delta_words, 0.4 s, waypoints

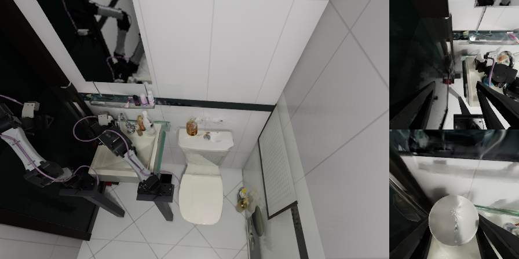R -576 1067 779, -13 40 91, 99 -1 15, 63. L -768 808 607, 5 67 74, 100 0 -6, 72. Camera 1302, 0 83 56, 100 0 0

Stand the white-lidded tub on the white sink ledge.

R left 14 down 20 away 22 tipaway 1 ccw 3 close 41 L right 1 tipaway 0 close 1
